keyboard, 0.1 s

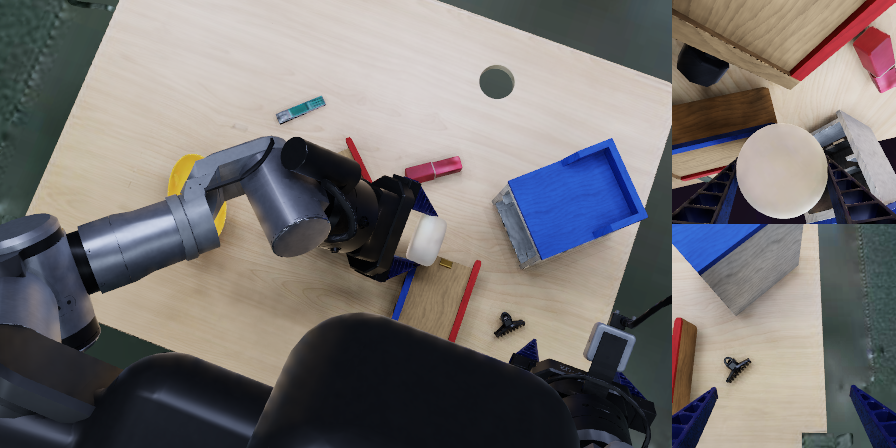R 288 1093 14, 19 82 53, 94 0 -34, 102. L 110 1148 169, 57 82 -3, 34 -20 92, 65. Camera 1226, 0 99 16, 100 0 0

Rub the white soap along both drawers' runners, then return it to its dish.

L> a1 r5 x41
